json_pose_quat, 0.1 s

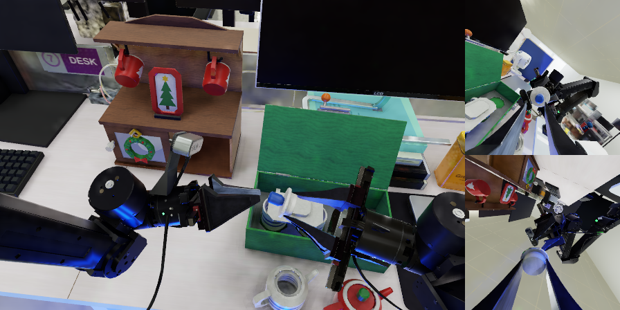R 249 -65 230, 29 96 1, -87 27 -42, 32. L 259 0 229, 13 -97 20, -79 2 62, 31. Camera -17 -6 607, 68 8 -72, 12 -99 0
{"right": {"position": [0.249, -0.065, 0.230], "rotation": [0.648, -0.531, 0.462, 0.292], "gripper": 0.032}, "left": {"position": [0.259, 0.000, 0.229], "rotation": [0.674, 0.589, -0.236, 0.379], "gripper": 0.031}}

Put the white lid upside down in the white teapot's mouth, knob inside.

{"right": {"position": [0.242, -0.076, 0.223], "rotation": [0.615, -0.552, 0.486, 0.284], "gripper": 0.021}, "left": {"position": [0.271, 0.029, 0.226], "rotation": [0.664, 0.593, -0.224, 0.397], "gripper": 0.032}}
